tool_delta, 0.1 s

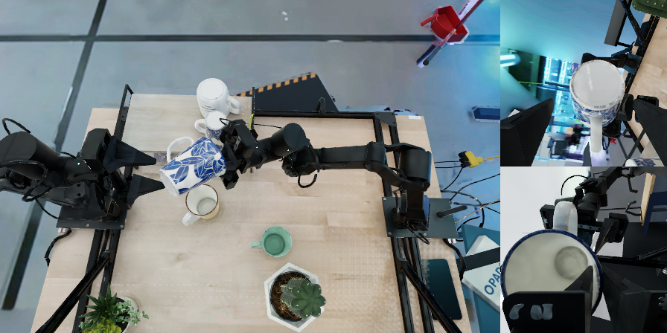R -100 542 204, -85 -33 -40, -29 94 -17, 7. L -179 477 171, 100 8 0, -8 97 -22, 79. Camera 899, -1 93 36, 100 1 0

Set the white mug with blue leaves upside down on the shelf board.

R500500500500500500493 L500500514498501499501
